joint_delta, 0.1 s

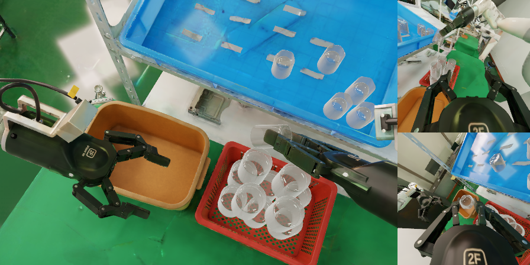R joints 115 -32 -68 80 -50 -62 82, 484 -58 375, 35 81 -47, 53 -58 -62, 40. L joints -116 28 105 -52 7 94 -1, 340 93 356, 2 -97 -24, -94 -10 34, 95. Camera 248 -7 886, 36 13 -92, 35 -94 0

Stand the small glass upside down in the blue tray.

R628445456492399453593460 L501500502500502500499501
